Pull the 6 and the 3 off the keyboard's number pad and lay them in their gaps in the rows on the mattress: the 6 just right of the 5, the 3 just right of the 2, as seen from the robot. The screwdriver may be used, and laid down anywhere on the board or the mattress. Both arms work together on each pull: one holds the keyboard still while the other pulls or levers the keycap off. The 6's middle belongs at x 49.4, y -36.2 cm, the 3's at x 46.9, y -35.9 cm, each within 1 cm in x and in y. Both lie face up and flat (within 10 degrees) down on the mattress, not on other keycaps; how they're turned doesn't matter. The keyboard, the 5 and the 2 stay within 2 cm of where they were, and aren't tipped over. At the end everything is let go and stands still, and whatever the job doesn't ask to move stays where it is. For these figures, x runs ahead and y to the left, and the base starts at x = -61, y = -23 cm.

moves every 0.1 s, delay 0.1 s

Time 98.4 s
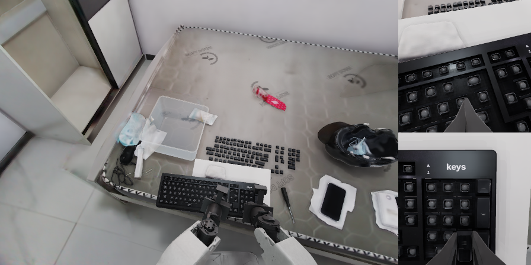C558 R555706295506585552599499489016e593639170 L523710307529562573593500463000e439646189 E500558

R517492512499500500500
R525492519498501500500
R527491524
R527490526499501500500
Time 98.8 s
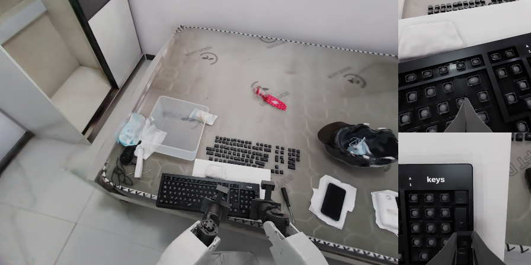C558 R563703299507587549599499488016e594640171 L523710307529562573593500463000e439646189 E500558

R527494524 L500500500
R527497524499501501500 L500498500
R528500523498501501500e523503525 L500496501
R529503524e528501527 L500492502
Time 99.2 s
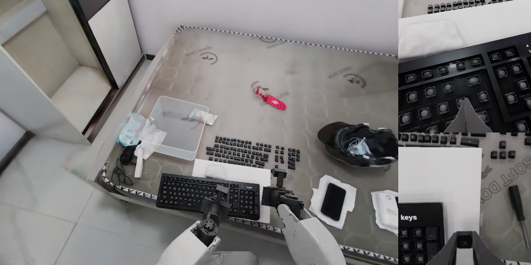C558 R573700309506588547599501486016e598641179 L523710307529563573593501463000e438646189 E500558

R533504527499501498500 L501489502
R531507525 L501488502
R527508524499501501500e525498527 L501486501
R526510523498501501500e531495529 L501487501
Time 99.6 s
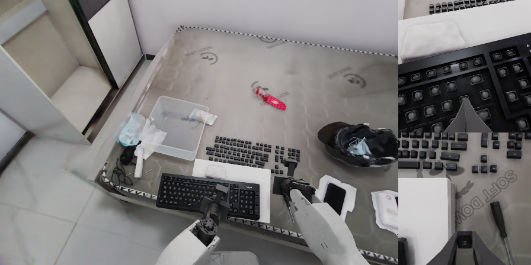C558 R585701318507589545599501484016e606642189 L523708307528564572593501463000e438645189 E500558

R534509525 L501487501
R535508526499502498500 L500488500
R530509525 L500487500
R527511524499501500500e529490530 L499488499
